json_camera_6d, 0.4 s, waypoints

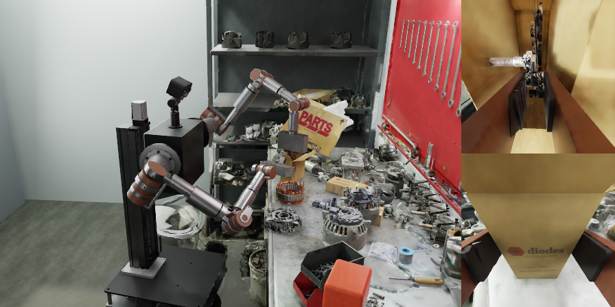R 282 70 2027, 60 -2 80, 79 21 -58, 68. L 305 38 2032, 0 94 35, 80 21 -57, 15. Base. Camera 848, 0 -94 -34
{"right": {"position": [0.282, 0.070, 2.027], "rotation": [0.156, -0.978, -0.141, 0.787, 0.209, -0.580], "gripper": 0.068}, "left": {"position": [0.305, 0.038, 2.032], "rotation": [0.603, -0.279, 0.747, 0.798, 0.206, -0.567], "gripper": 0.015}, "base": [0.000, 0.000, 0.000]}

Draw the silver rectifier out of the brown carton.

{"right": {"position": [0.282, 0.070, 2.027], "rotation": [0.157, -0.977, -0.141, 0.788, 0.210, -0.579], "gripper": 0.062}, "left": {"position": [0.307, 0.016, 2.026], "rotation": [0.601, -0.280, 0.749, 0.799, 0.206, -0.564], "gripper": 0.000}, "base": [0.000, 0.000, 0.000]}
